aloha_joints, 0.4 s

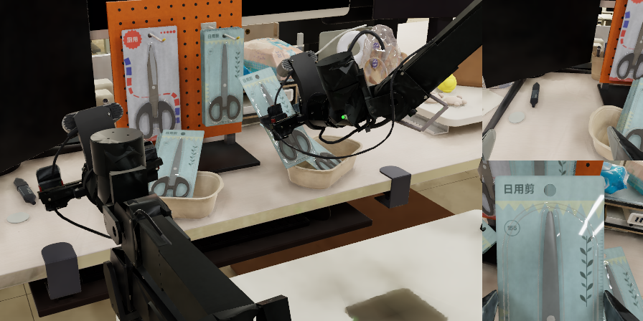R joints 53 82 35 26 41 9, 319 -65 149, 94 18 -29, 21 -98 8, 79. L joints 2 2 1 -2 1 -5, 246 304 155, 100 -1 -7, 0 -100 9, 89. Camera -582 487 517, 81 -42 -40, -46 -89 0
[0.029, 0.028, 0.023, -0.036, 0.019, -0.090, 1.00, 0.931, 1.427, 0.612, 0.450, 0.717, 0.154, 0.89]

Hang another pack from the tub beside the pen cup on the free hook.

[0.029, 0.028, 0.023, -0.036, 0.019, -0.090, 1.00, 1.098, 1.725, 0.769, 0.975, 1.117, -0.052, 0.77]
